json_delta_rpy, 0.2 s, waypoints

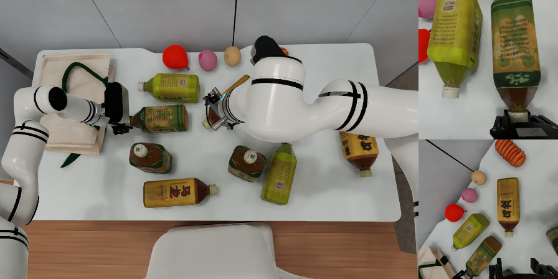R 373 -1 262, 27 22 -94, -71 -61 -34, 53. L 428 283 41, 17 -20 -96, -98 -4 -17, 30. Camera 155 -6 848, 25 4 -97, -1 -100 -4

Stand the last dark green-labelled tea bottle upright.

{"right": {"position": {"x": 2.9, "y": 3.2, "z": -23.0}, "rotation": {"roll": 0.0, "pitch": 0.0, "yaw": -0.1}, "grip": 0.85}, "left": {"position": {"x": 1.0, "y": -5.5, "z": 22.6}, "rotation": {"roll": 0.7, "pitch": 0.3, "yaw": -1.1}, "grip": 0.01}}
